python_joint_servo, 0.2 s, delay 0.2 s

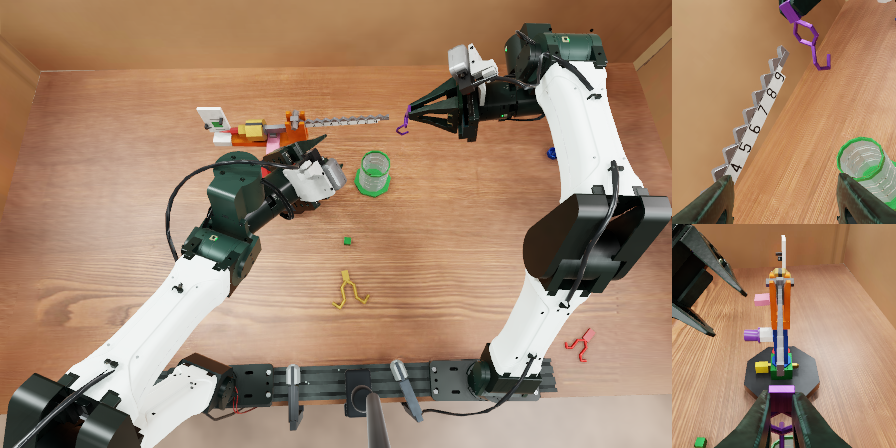R joints -2 124 119 -86 -75 -89, 421 -108 281, 5 96 -27, 100 -6 -2, 11. L joints -23 76 42 19 23 43, 362 37 252, 69 -69 -23, -66 -47 -58, 51. Camera 61 25 785, 32 0 -95, -2 -100 -1
right.servo_j([-0.032, 2.157, 2.080, -1.501, -1.302, -1.551])
right.gripper.move(0.011)
left.servo_j([-0.396, 1.329, 0.734, 0.337, 0.399, 0.745])
left.gripper.move(0.051)

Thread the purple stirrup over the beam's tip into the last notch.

right.servo_j([0.000, 2.121, 2.058, -1.407, -1.301, -1.451])
right.gripper.move(0.000)
